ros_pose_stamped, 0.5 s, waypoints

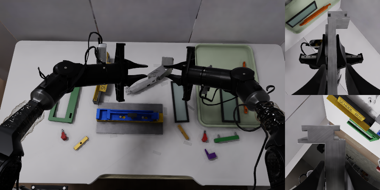R 390 -79 243, 35 84 -42, -78 1 -63, 21. L 361 0 293, 28 -88 -37, 78 -1 63, 23. Camera 32 2 929, 37 0 -93, 2 -100 1
right_pose: {position: {x: 0.3900, y: -0.0789, z: 0.2434}, orientation: {x: -0.694, y: 0.478, z: 0.109, w: 0.527}}
right_gripper: {position: 0.0210}
left_pose: {position: {x: 0.3611, y: 0.0004, z: 0.2931}, orientation: {x: 0.697, y: 0.446, z: -0.143, w: 0.543}}
left_gripper: {position: 0.0231}

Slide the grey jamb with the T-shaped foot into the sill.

right_pose: {position: {x: 0.3901, y: -0.0789, z: 0.2432}, orientation: {x: -0.694, y: 0.478, z: 0.109, w: 0.527}}
right_gripper: {position: 0.0000}
left_pose: {position: {x: 0.3730, y: -0.0424, z: 0.2668}, orientation: {x: 0.697, y: 0.452, z: -0.142, w: 0.539}}
left_gripper: {position: 0.0227}
